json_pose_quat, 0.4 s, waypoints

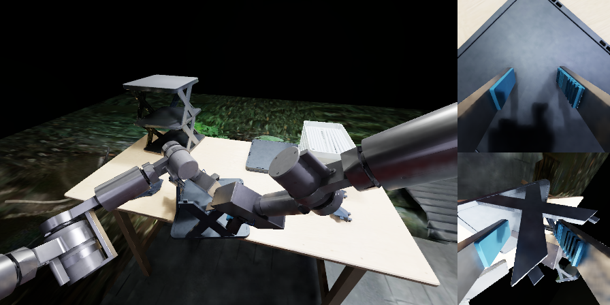R 395 29 135, 48 55 -69, -3 79 61, 58. L 559 55 27, 35 -32 -88, -68 -74 0, 58. Base. Camera 53 1 545, 84 1 -54, 1 -100 0
{"right": {"position": [0.395, 0.029, 0.135], "rotation": [0.240, 0.064, 0.916, 0.315], "gripper": 0.058}, "left": {"position": [0.559, 0.055, 0.027], "rotation": [0.089, 0.904, -0.351, 0.226], "gripper": 0.058}, "base": [0.000, 0.000, 0.000]}

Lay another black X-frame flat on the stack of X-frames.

{"right": {"position": [0.398, 0.032, 0.130], "gripper": 0.059}, "left": {"position": [0.558, 0.056, 0.025], "rotation": [0.085, 0.909, -0.347, 0.216]}}
